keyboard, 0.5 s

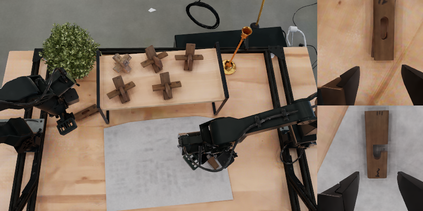R 168 879 167, 2 100 1, -78 2 -62, 42. L -303 868 290, 15 98 8, 48 0 -88, 45. Camera 926, 1 94 35, 100 -1 0

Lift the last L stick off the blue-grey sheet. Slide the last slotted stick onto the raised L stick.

R> d1 f3 s1 q1 L> a1 f5
